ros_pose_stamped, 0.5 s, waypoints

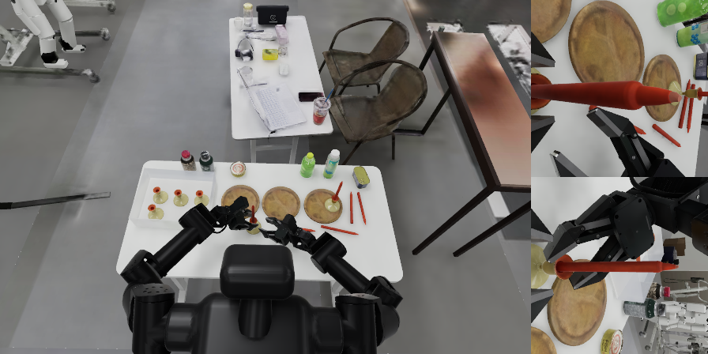R 458 -20 94, 47 81 -35, 87 -50 0, 46. L 489 32 76, 26 -72 -64, -94 -33 0, 48. Camera -109 -12 1338, 55 0 -84, 3 -100 2
right_pose: {position: {x: 0.4575, y: -0.0201, z: 0.0942}, orientation: {x: -0.711, y: -0.409, z: -0.495, w: 0.287}}
right_gripper: {position: 0.0462}
left_pose: {position: {x: 0.4890, y: 0.0323, z: 0.0759}, orientation: {x: 0.740, y: -0.523, z: 0.346, w: 0.244}}
left_gripper: {position: 0.0477}

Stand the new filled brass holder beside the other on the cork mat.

right_pose: {position: {x: 0.4707, y: 0.0032, z: 0.0888}, orientation: {x: -0.711, y: -0.409, z: -0.496, w: 0.287}}
right_gripper: {position: 0.0467}
left_pose: {position: {x: 0.4685, y: 0.0876, z: 0.0919}, orientation: {x: 0.740, y: -0.523, z: 0.345, w: 0.244}}
left_gripper: {position: 0.0487}
